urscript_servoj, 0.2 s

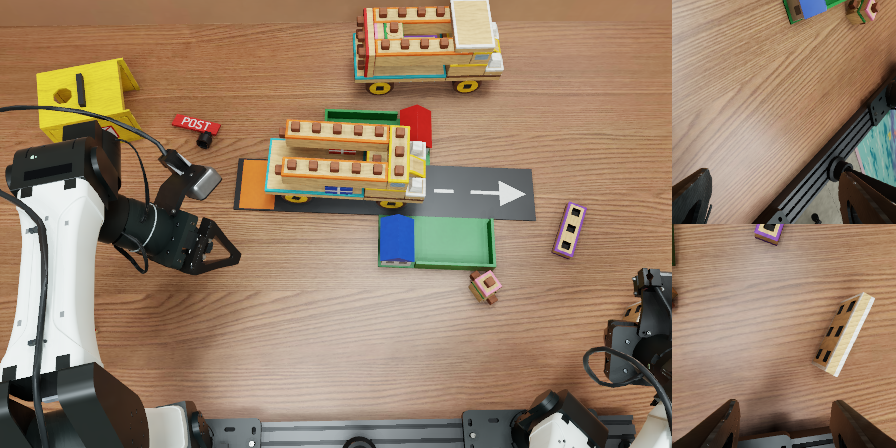R joints -48 42 52 -79 -11 -41, 115 -334 189, 39 -14 -91, -12 -99 10, 46. L joints 11 89 76 -90 39 40, 237 187 208, -4 -65 -76, -40 -68 61, 65. Camera 18 44 908, 34 -2 -94, -3 -100 1
servoj([-0.8298, 0.7284, 0.9033, -1.3767, -0.1836, -0.7146]) # right
rq_move(130) # right
servoj([0.1990, 1.5537, 1.3315, -1.5722, 0.6816, 0.6984]) # left
rq_move(79) # left

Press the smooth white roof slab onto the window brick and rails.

servoj([-1.0601, 0.7290, 0.7833, -1.2836, -0.3004, -0.8680]) # right
rq_move(131) # right
rq_move(78) # left
